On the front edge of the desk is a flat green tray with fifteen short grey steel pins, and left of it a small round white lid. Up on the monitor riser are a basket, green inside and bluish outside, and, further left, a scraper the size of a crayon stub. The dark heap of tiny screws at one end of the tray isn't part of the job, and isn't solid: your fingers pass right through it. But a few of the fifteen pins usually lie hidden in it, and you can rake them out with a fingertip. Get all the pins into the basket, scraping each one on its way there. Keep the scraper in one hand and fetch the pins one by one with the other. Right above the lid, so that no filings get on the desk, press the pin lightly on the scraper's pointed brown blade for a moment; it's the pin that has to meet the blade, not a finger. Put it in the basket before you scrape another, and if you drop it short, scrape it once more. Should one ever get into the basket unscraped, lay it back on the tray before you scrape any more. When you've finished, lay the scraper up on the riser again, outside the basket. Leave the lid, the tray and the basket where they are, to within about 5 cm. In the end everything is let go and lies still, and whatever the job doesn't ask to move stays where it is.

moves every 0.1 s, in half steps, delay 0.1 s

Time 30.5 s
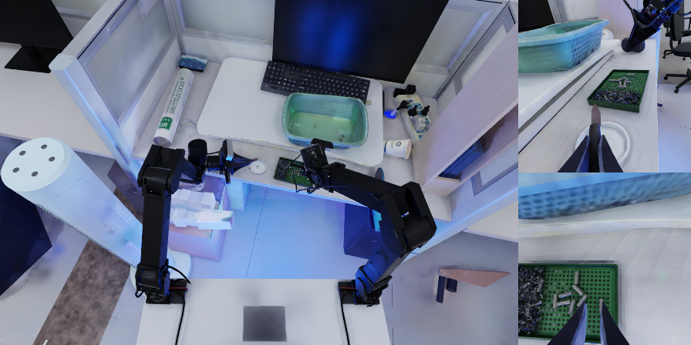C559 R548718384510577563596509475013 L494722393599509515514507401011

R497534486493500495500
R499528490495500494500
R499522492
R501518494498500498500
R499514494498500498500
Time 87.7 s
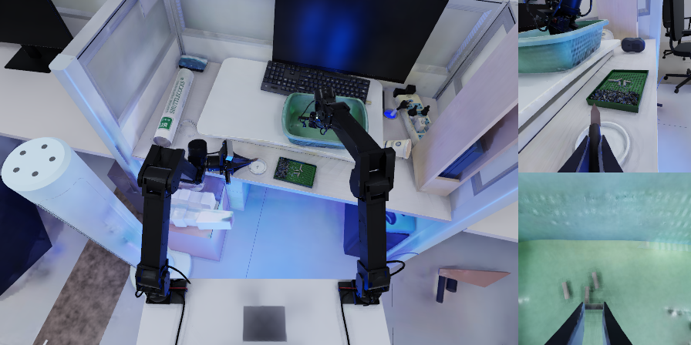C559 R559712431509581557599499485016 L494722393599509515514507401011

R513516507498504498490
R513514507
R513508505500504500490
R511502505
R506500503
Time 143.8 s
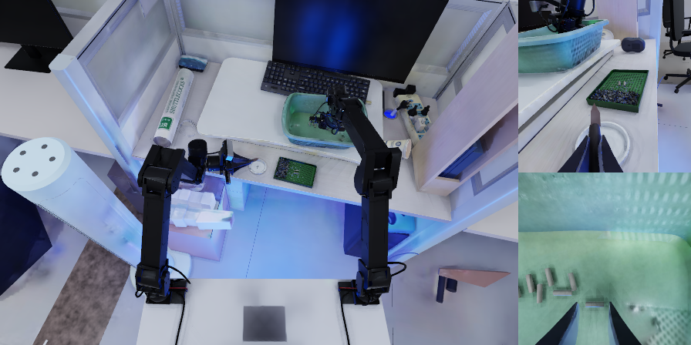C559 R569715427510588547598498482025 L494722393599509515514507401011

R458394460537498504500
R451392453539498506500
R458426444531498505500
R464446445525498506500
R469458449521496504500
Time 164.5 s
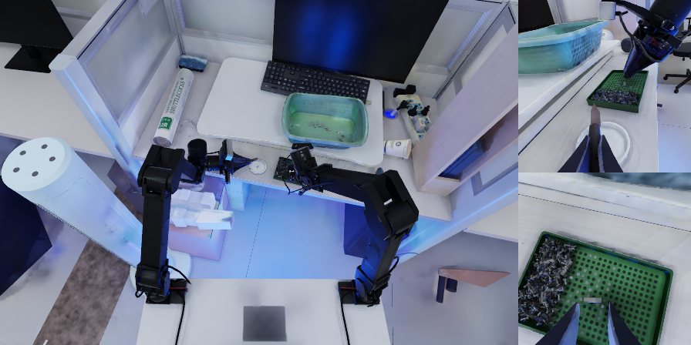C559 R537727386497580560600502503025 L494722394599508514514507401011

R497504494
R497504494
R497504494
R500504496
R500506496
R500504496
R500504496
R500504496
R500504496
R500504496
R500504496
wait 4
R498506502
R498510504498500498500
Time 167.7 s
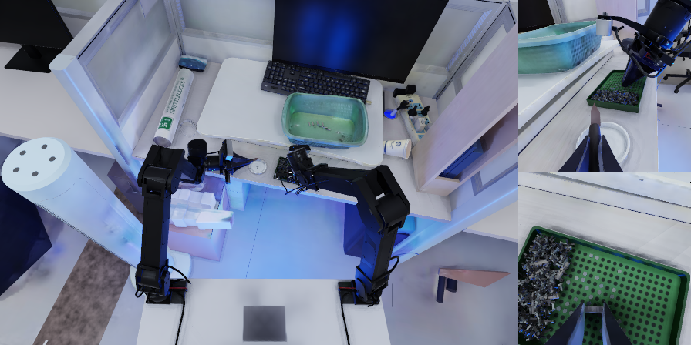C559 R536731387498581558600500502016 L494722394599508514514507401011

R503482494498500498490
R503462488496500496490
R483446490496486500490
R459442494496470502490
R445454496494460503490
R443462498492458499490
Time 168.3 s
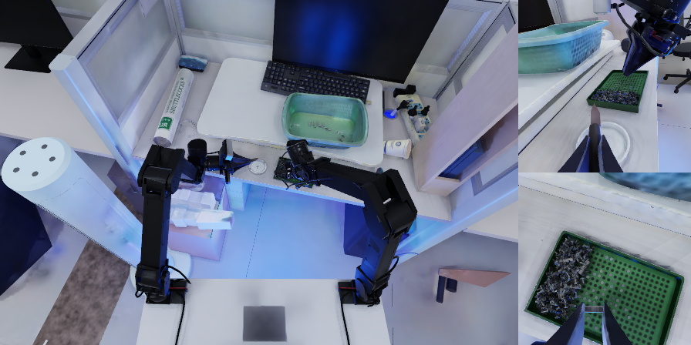C559 R531722386489583555599502516016 L494722394599508514514507401011

R444470502492460497490
R442478502492460497490
R442484500493458495490
R440482502493458495490
R438482506495460494490
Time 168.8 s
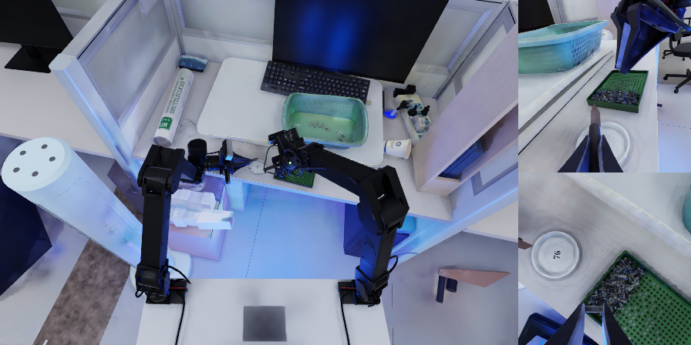C559 R517716388475586545589502546016 L494722394599508514514507401011

R442484506498462496490
R458490502498472496490
R466494505498480498490
R471498509500484498490
R473498507500486500490
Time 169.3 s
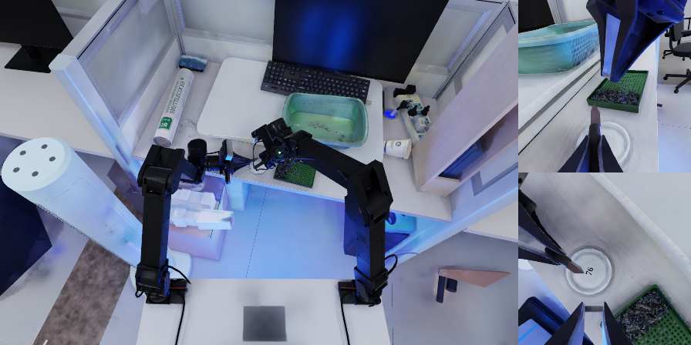C559 R507714391469587538578501562016 L494722394599508514514507401011

R476498504500488500490
R479496506500490500490
R483496506500492500490
R484498504500492500490
R484498504500492500490
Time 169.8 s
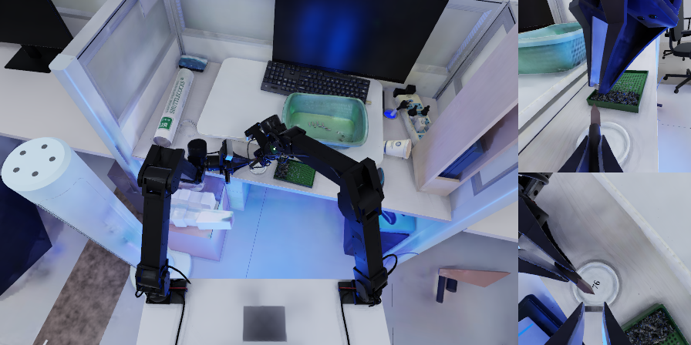C559 R502714393467587537574500567016 L494722394599508514514507401011

R482496504500492500490
R488496499
R492496497
R496496498
R498496498
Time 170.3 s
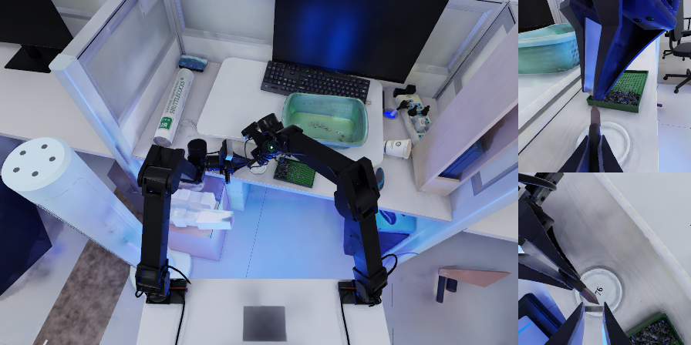C559 R501714394466587536572499569016 L494722394599508514514507401011

R498498498
R498498498
R498498498
R498498498
R498498498
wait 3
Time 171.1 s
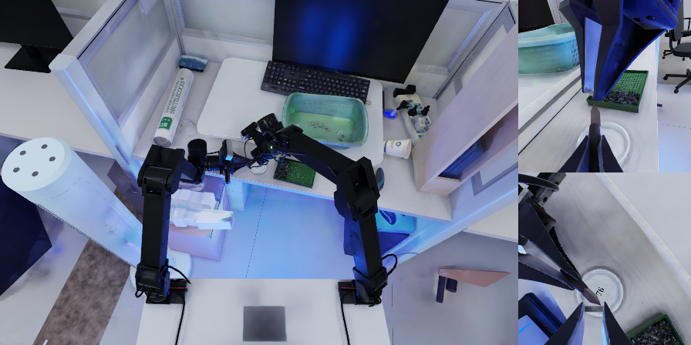C559 R500714393466587535572500570016 L494722394599508514514507401011

hold
R496502502
R494508505
R494510505
R496512502
R498510502
R498514500
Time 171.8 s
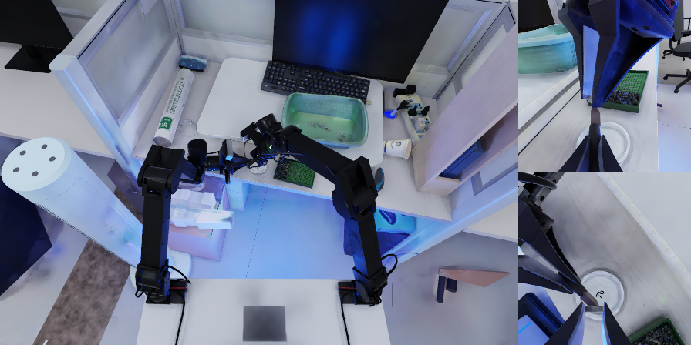C559 R500716394466587535571500570016 L494722394599508514514507401011

R500514498
R500516498
R502518496
R503520494
R500500500500500500490 L504494498
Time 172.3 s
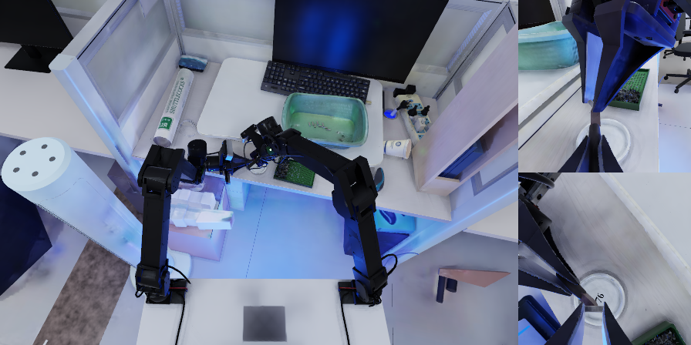C559 R499718394465586537572500570016 L494723394598509515515505401011

R500500500 L504492498
L504492498
R500504498 L502496496
R500504498 L502496496
R502510498 L502496496
R502514498 L502496496
R502514498 L502496496
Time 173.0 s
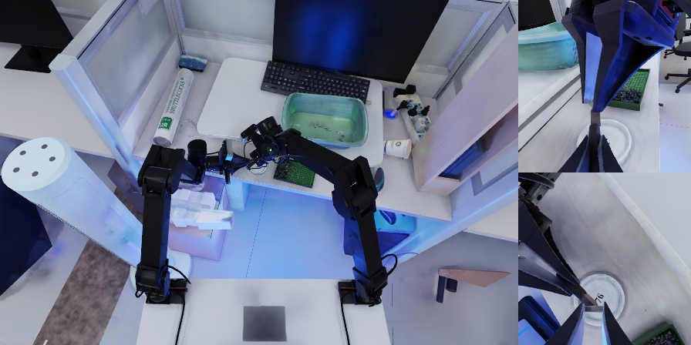C559 R499718394464586537571500570016 L494723394598509516515506401011

R502512496 L504494496
R502510496 L504494496
R502508498 L504494496
R524468498502510502490 L504494496
R544430496506520503490 L504494496
R563404510513530507490
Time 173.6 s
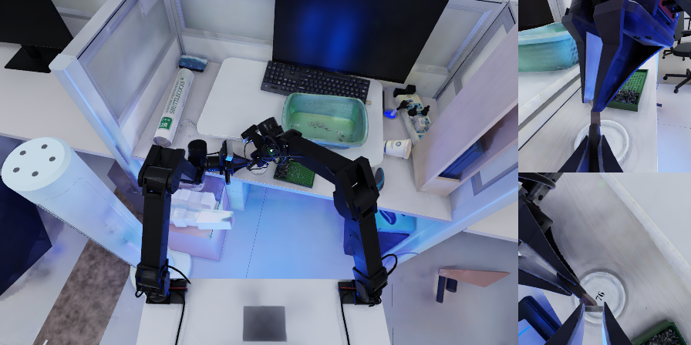C559 R502714393465585538573500568016 L495721392599507512512507401011

R573400527517536508490 L495506509498494502491
R584418538513540509490 L495506509498494502491
R587428543511540507490 L497506506498494502491
R581448546509538505490 L496506504
R573462545509534505490 L496506504
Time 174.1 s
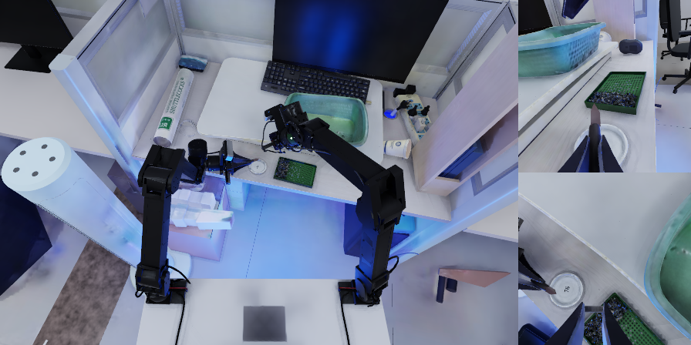C559 R520695402473578556589499545016 L495721393599508513513508401011

R567474543506530503490 L498506504
R565482546504528504490 L498504504
R565492550504530502490 L498504504
R567508549500530500490 L498506504
R567516547498530500490 L498506504
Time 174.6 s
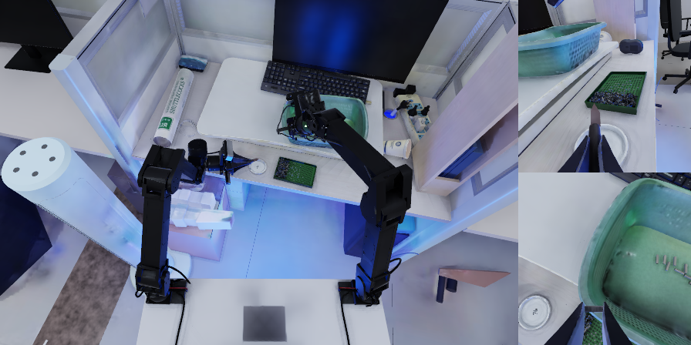C559 R534692412484577562597500525016 L495721393599508513513508401011

R567518545498528500490 L498506504
R565522544498528500490 L498506504
R565528544498526498490 L498506504
R565530542498526498490 L498506504
R564532540496524498490 L498506502
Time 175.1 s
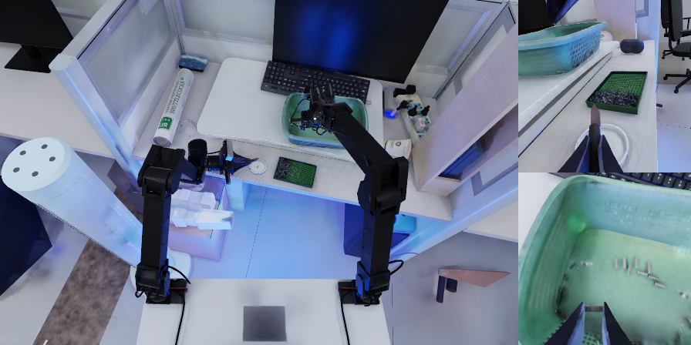C559 R548698422496578562600501506016 L494722393599508514514508401011

R564536536496524498490 L498504502
R562542534496522498490
R557542530496520498490
R540528520498514498490
R532520515498512498490
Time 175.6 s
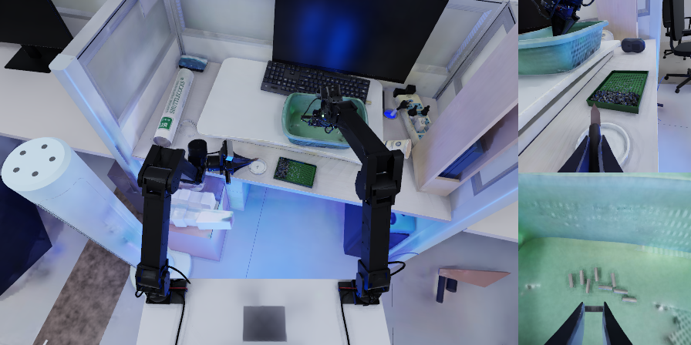C559 R561708429505581559600500492016 L494722393599508515514507401011

R530518515500512498490
R529522513498510498490
R525520511498510498490
R525512511500510498490
R521510508500508498490
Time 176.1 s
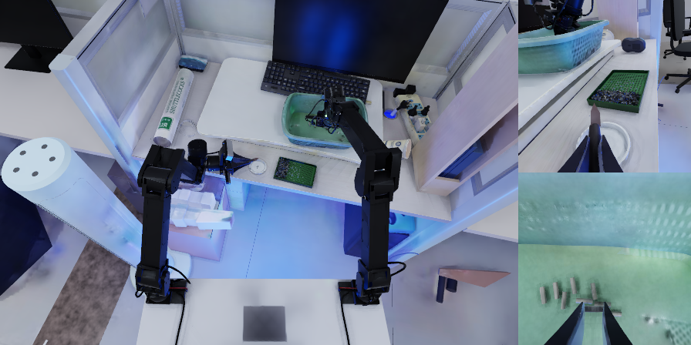C559 R565712432508582557599500487016 L494722393599508515514507401011

R517508506500506498490
R519508508500506498490
R519508508500506498490
R519510506500508498490
R512506503500506498490
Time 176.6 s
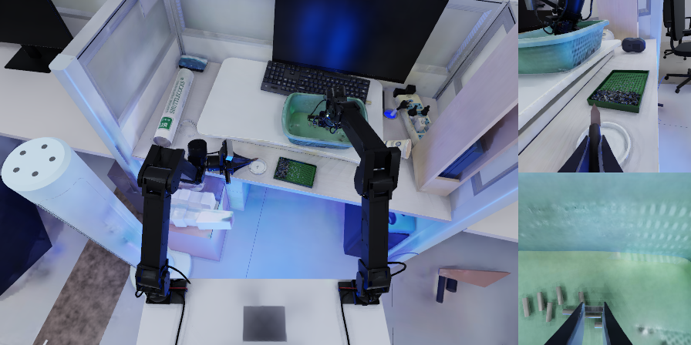C559 R568715433509582556599500485016 L494722394598508515514507401011

R508500501
R506498501
R506498501
R506498501
R508498501
R508498501
R506500501
R506500501
R506498501
R508498501
R508498501
R506500501
R508500501
R508500501
R506500501
R506500501
R508500501
R508498501
R506498501
R506498501
R506498501
R508500499
R508500499
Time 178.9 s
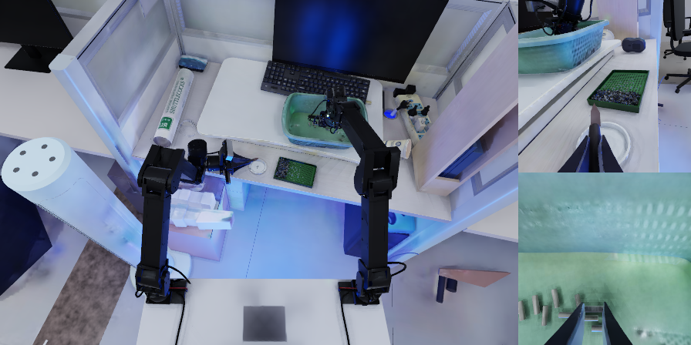C559 R568715434510582556599499484016 L494722394598508515514507401011

R506500499
R506500501
R504500502
hold
hold
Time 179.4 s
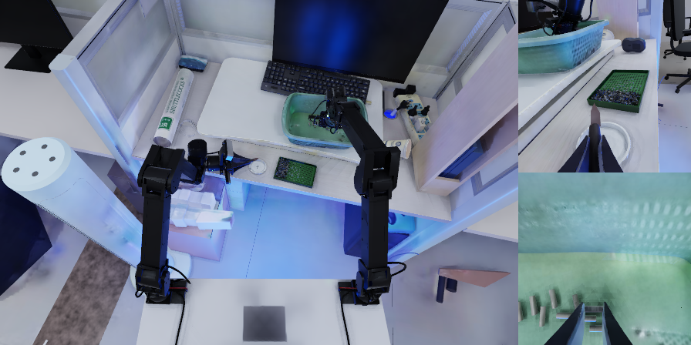C559 R569715434510582556599499483016 L494722394598508515514507401011

R504498500502502500530
R504494500502502500530
R484458480510506499524
R466418459518510500506
R448394445526510501500
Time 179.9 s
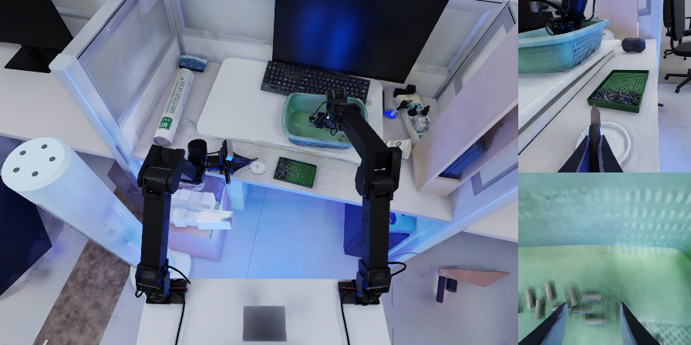C559 R568711429513581557598498479044 L494722394598508515514507401011

R440398440528508503500
R453432438522508502500
R464452443516508500500
R466462445514506501500
R480472464510504501500
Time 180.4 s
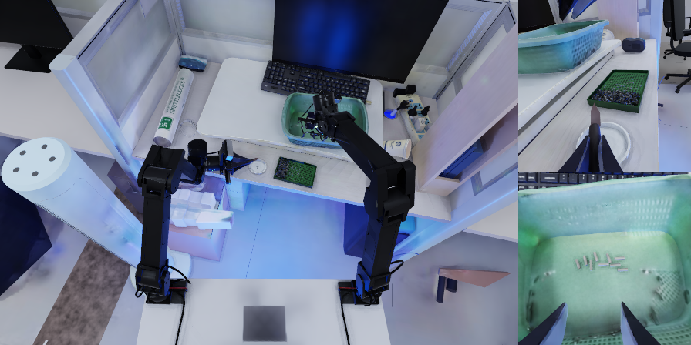C559 R555695414515571568597502476044 L494722394598508515514507401011

R474478462510502501500
R467486451510502501500
R462484440512502501500
R472482463510502501500
R475504470508502499500
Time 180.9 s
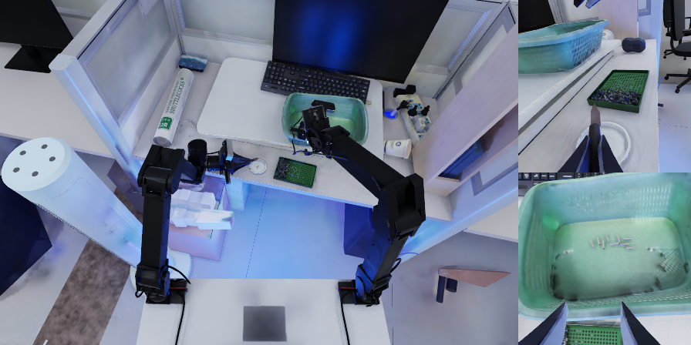C559 R547692403514567573597504477044 L494722394598508515514507401011

R470526463504502498500
R459536454502500496500
R461542468501502494500
R466552483501504492500
R471564491499506490500
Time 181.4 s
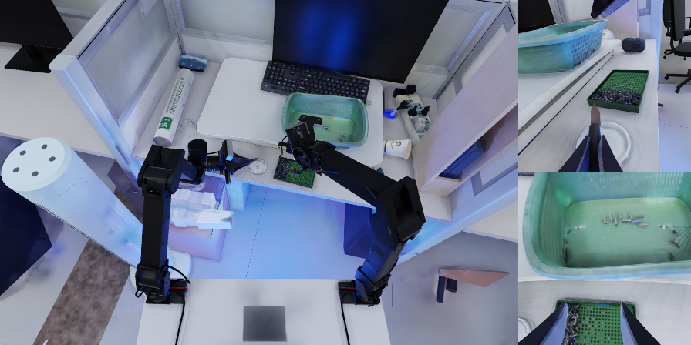C559 R539701396517566573597500477044 L494722394598508515514507401011

R481544494499504492500
R484542498499504492500
R480552504499504492500
R474566503497504490500
R480542502499504494500
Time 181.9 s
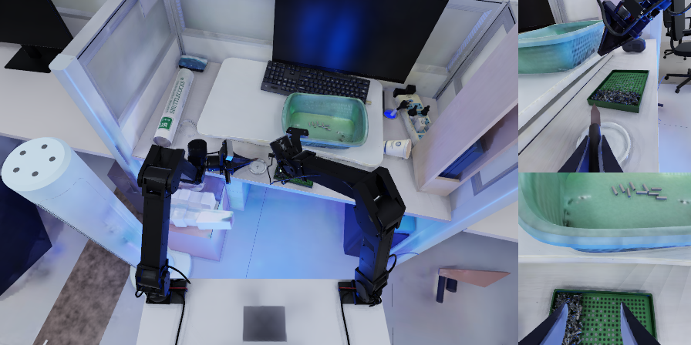C559 R533716394523568570597492476044 L494722394598508515514507401011

R486528503501504494500
R489526507501502494500
R488532503499502494500
R490526503
R492518503502502496500
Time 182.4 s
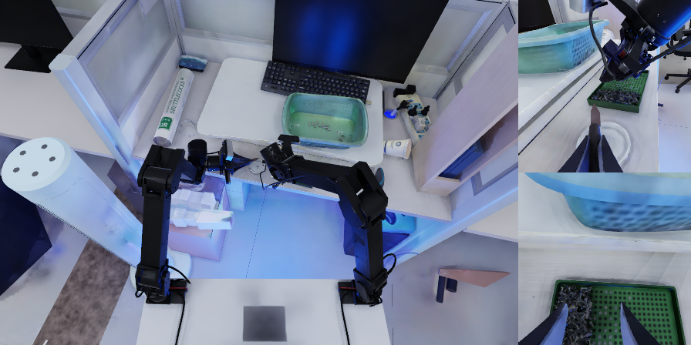C559 R530723395526568568596488476044 L494722394598508515514507401011

R494514503
R496512502
R496512502502502496500
R496512502
R496512502
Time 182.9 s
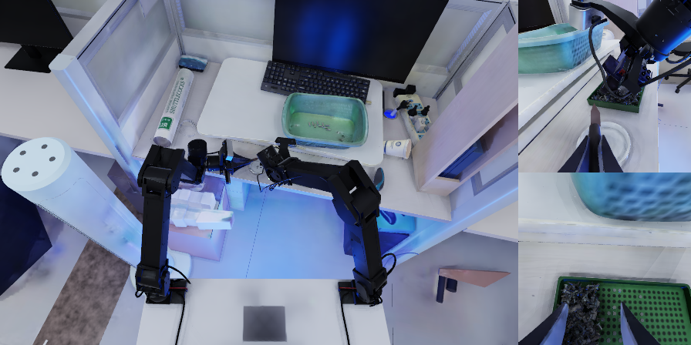C559 R528727395527568568596486476044 L494722394598508515514507401011

R498506502
hold
hold
hold
hold
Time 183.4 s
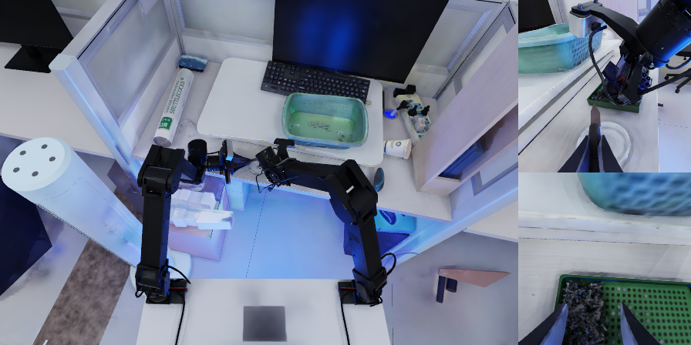C559 R528728395528568568596486475044 L494722394598508515514507401011

hold
hold
hold
R498510500498498498500
R494520501496498496500
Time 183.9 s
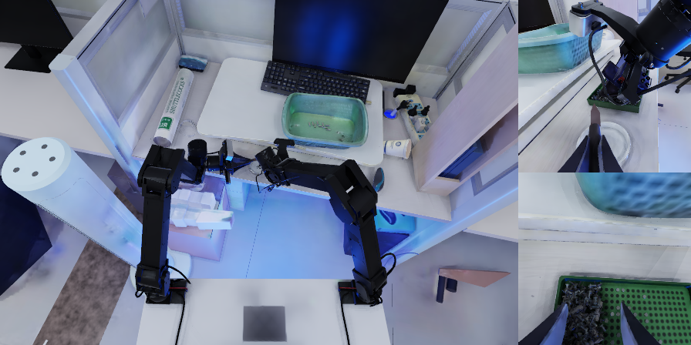C559 R528728396528567568596485475044 L494722394598508515514507401011

R498518498
R504508496
R523504490496502496500
R539504486494504497500
R548502479493506495500
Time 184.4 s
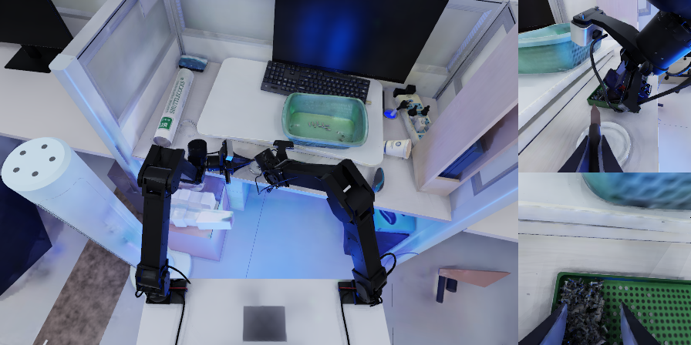C559 R529730395530568567595484474044 L494722394598508515514507401011

R554502478491506495500
R552502477491506495500
R554504474491506495500
R538504480494504497500
R523504486494502497500
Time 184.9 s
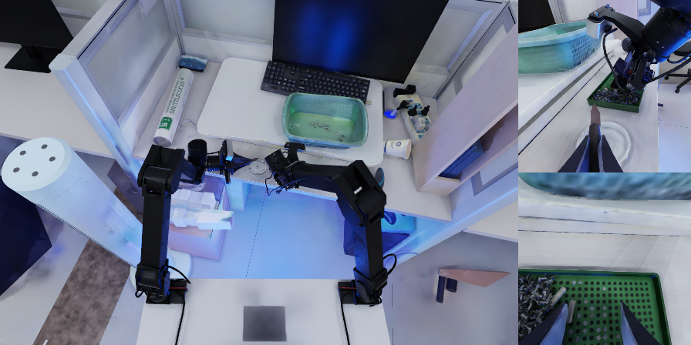C559 R540730391535569564593480470044 L494722394598508515514507401011

R487478469500490502500
R458454448505480506500
R458460462505484506500
R480484486500492502500
R504502498
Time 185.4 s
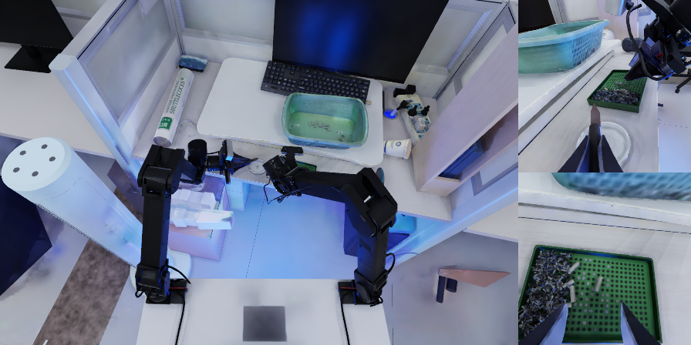C559 R534724384528568568596483477044 L494722394598508515514507401011

R506502497
R504502498
hold
hold
hold
hold
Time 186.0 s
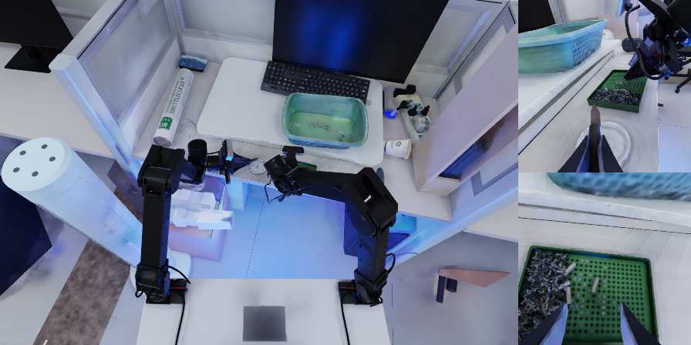C559 R535724384529568567596482477044 L494722394598508515514507401011

hold
hold
hold
hold
R473510509500496500500
R445520516500492500500
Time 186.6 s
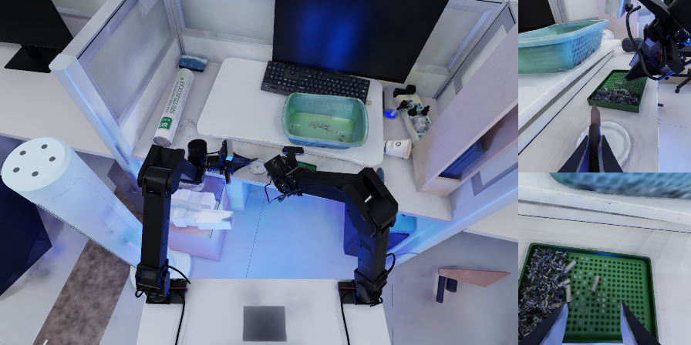C559 R534724385528569567596482477044 L494722394598508515514507401011

R430528519500490500500
R453528511500494500500
R481526506498498498500
R498516504
R502508502
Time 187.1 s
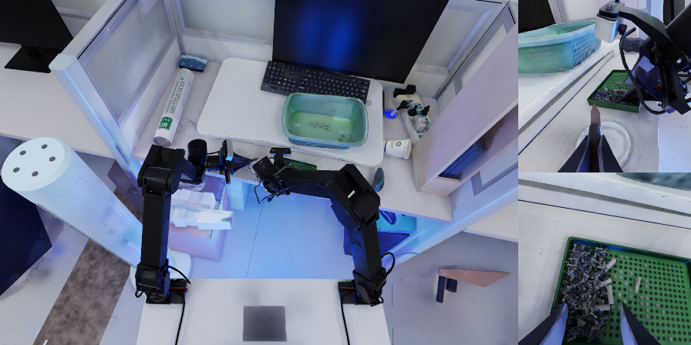C559 R526730387526569567597481482044 L494722394598508515514507401011

R522502496500504498500
R537502490498506496500
R549502487496508496500
R553502489496510496500
R551502489496510496500
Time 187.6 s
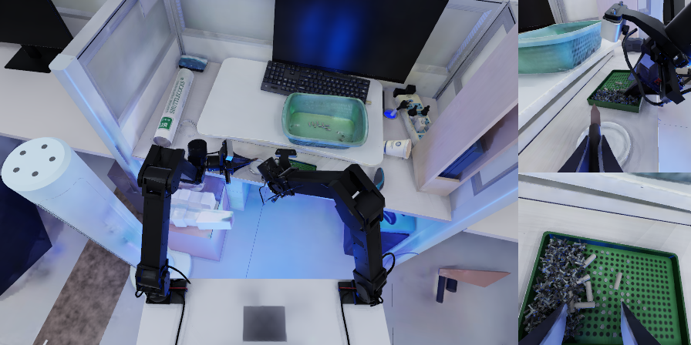C559 R533730385530570565595479479045 L494722394598508515514507401011

R549502489496508496500
R531502493498506498500
R518502496
R510502497
R484478484504494502500
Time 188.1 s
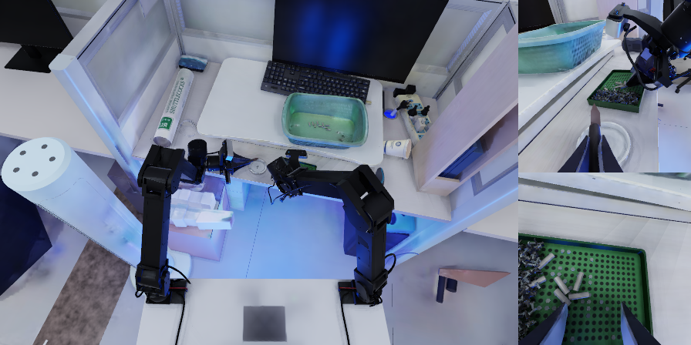C559 R540730383533571563594478475045 L494722394598508515514507401011

R459454472509486507500
R464462480509488505500
R485486493504496502500
hold
hold
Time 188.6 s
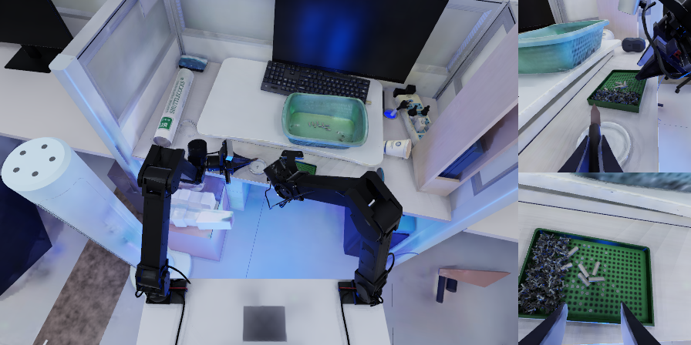C559 R535724380527569567596482480045 L494722394598508515514507401011

hold
hold
hold
hold
hold
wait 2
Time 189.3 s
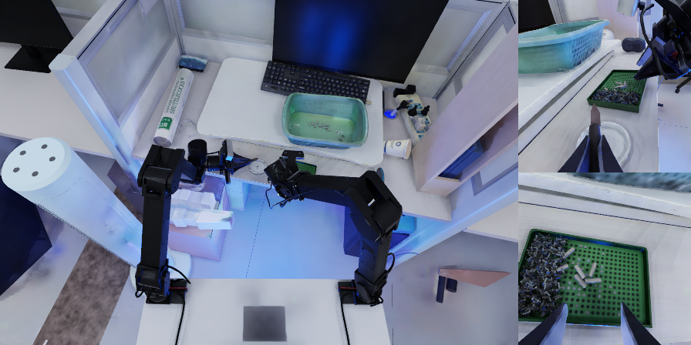C559 R535724380528569567596481480045 L494722394598508515514507401011

R498494504502516504480
R497490508505530508480
R497492506505540510488
R498498502503544510500
R500502502503544512500
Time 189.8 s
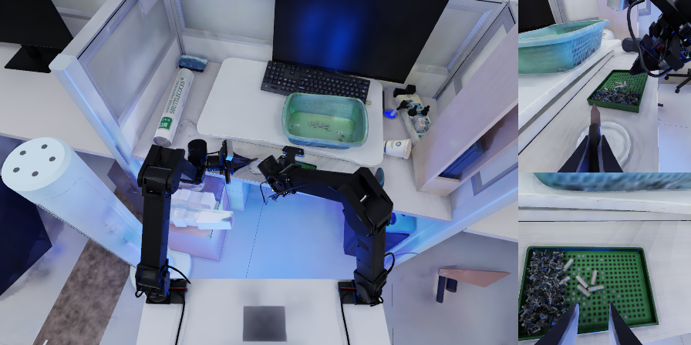C559 R534723383538568562590486459026 L494722394598508515514507401011

R502502502503544512500
R502504502503544512500
R502504502501544512500
R502508502501544514500
R502510502499542514500
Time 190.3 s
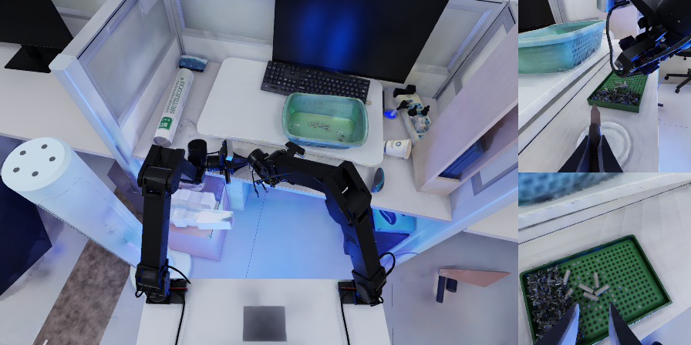C559 R533723385550571550573496432026 L494722394598508515514507401011

R502512496499528510500
R501512494497520508500
R498512500497518508500
R496514500497520508500
R498516498497522508500
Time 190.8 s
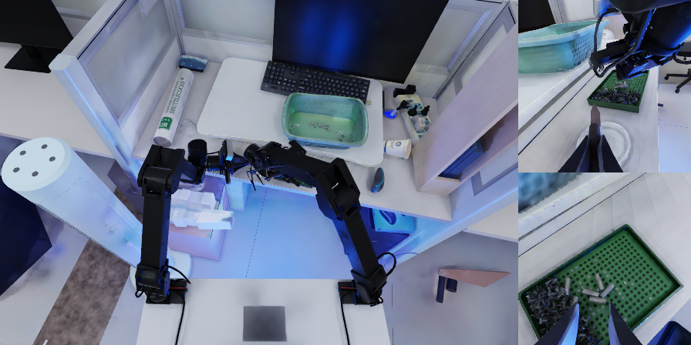C559 R532726387554574541559502419026 L494722394598508515514507401011

R500512496497516506500
R501506494496508504500
R501502494
R501502494
R501502494
